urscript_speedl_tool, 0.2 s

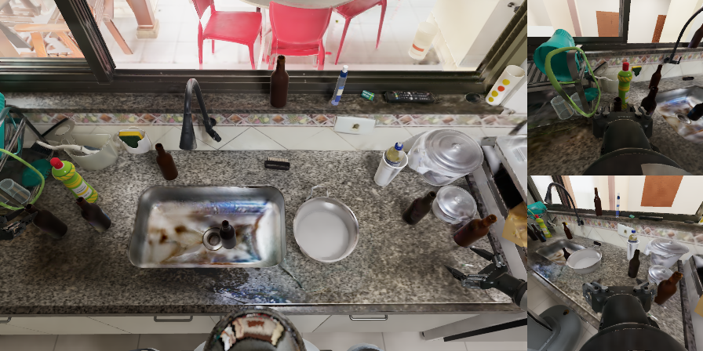R 574 939 307, -42 57 71, 87 1 50, 102. L -731 964 451, 22 50 83, 97 0 -26, 47. Camera 1151, 1 85 52, 100 -1 0

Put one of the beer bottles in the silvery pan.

speedl(in_tool([0.000, 0.000, 0.000, 0.00, 0.00, 0.00]), a=5) # right
rq_move(0) # right
speedl(in_tool([0.001, 0.000, 0.027, 0.00, 0.00, 0.00]), a=5) # left
rq_move(141) # left
